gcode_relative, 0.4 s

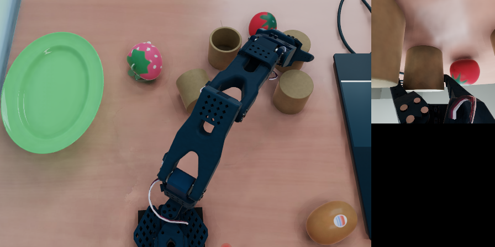R 303 -219 42, 59 -40 -70, 57 82 1, 62. Camera -151 -12 650, 45 -3 -89, -5 -100 0

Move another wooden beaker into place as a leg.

G91 G1 X2.2 Y1.9 Z0.3 A-0.2 B-0.4 C0.6 S74.5
